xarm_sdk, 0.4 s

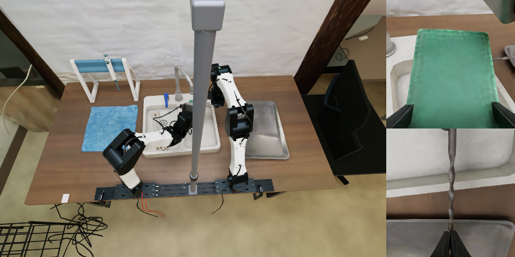R 404 -184 164, -1 -5 -100, 100 -9 0, 4. L 362 -51 158, 83 -35 -43, -31 -94 16, 57. Camera -183 -19 999, 48 -3 -88, -5 -100 1
right.set_servo_cartesian([403.8, -183.8, 164.0, -180.0, 2.9, 84.6])
right.set_gripper_position(38)
left.set_servo_cartesian([362.0, -51.4, 158.5, 159.3, -62.5, 0.2])
left.set_gripper_position(503)

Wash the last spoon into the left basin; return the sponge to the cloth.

right.set_servo_cartesian([402.7, -173.6, 162.0, -179.1, 0.5, 85.1])
right.set_gripper_position(0)
left.set_servo_cartesian([356.3, -12.7, 134.3, 163.6, -58.2, -4.8])
left.set_gripper_position(144)
